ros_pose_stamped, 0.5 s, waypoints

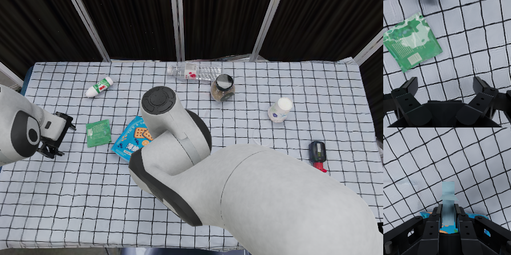R 474 46 113, 0 1 -100, -91 42 0, 18. L 494 413 68, -1 -6 -100, -97 24 -1, 85. Camera 261 -35 858, 35 2 -94, 3 -100 -1
right_pose: {position: {x: 0.4744, y: 0.0461, z: 0.1126}, orientation: {x: -0.537, y: 0.843, z: 0.005, w: 0.005}}
right_gripper: {position: 0.0176}
left_pose: {position: {x: 0.4942, y: 0.4126, z: 0.0685}, orientation: {x: 0.615, y: -0.788, z: 0.021, w: 0.021}}
left_gripper: {position: 0.0850}

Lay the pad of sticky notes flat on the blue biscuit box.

right_pose: {position: {x: 0.5391, y: 0.1217, z: 0.1113}, orientation: {x: -0.516, y: 0.857, z: 0.000, w: 0.002}}
right_gripper: {position: 0.0000}
left_pose: {position: {x: 0.4937, y: 0.4130, z: 0.0683}, orientation: {x: 0.615, y: -0.788, z: 0.019, w: 0.021}}
